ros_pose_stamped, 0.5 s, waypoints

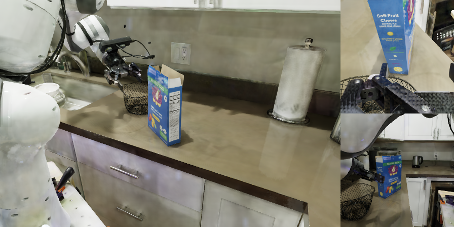R 460 224 156, -2 -87 -48, -99 7 -9, 88. Camera -29 -479 452, 63 63 -45, 71 -70 1
pose: {position: {x: 0.4597, y: 0.2244, z: 0.1556}, orientation: {x: 0.572, y: -0.645, z: 0.372, w: 0.345}}
gripper: {position: 0.0881}

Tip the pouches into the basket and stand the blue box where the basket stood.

pose: {position: {x: 0.5125, y: 0.1572, z: 0.1664}, orientation: {x: 0.478, y: -0.668, z: 0.317, w: 0.474}}
gripper: {position: 0.0880}
